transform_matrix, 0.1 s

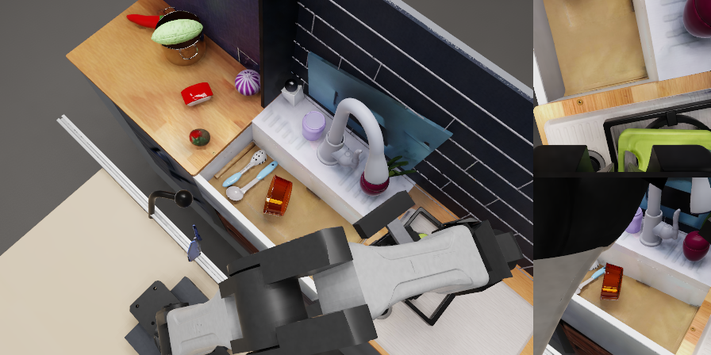R 315 -207 44, 2 24 -97, 98 -20 -3, 15. Camera 113 -87 762, 24 23 -94, 69 -73 0
matrix: 0.204 0.979 0.016 0.315 0.951 -0.202 0.236 -0.207 0.234 -0.033 -0.972 0.044; gripper: 0.015

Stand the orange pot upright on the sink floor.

matrix: 0.198 0.973 0.117 0.310 0.949 -0.220 0.226 -0.197 0.246 0.067 -0.967 0.082
